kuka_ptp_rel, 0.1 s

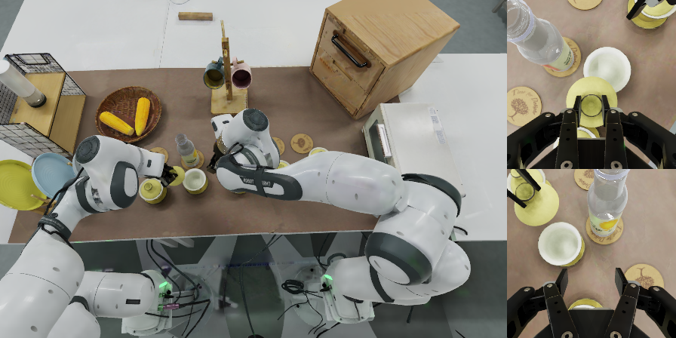R joints -10 8 55 -124 16 151 -38, 423 101 135, 11 44 -89, 94 -33 -5, 66. L joints -9 -38 -7 -158 -27 132 61, 374 242 147, 20 -28 -94, -85 -53 -2, 28. Camera 12 -26 1025, 38 -2 -92, -4 -100 0

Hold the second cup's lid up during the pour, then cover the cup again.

R: PTP_REL {A1 0.16, A2 -1.74, A3 -0.26, A4 -0.69, A5 -0.38, A6 -2.65, A7 1.92}
R: GRIP(65.6)
L: PTP_REL {A1 -0.75, A2 1.38, A3 -0.97, A4 -0.05, A5 -0.74, A6 1.63, A7 -0.95}
L: GRIP(0.0)
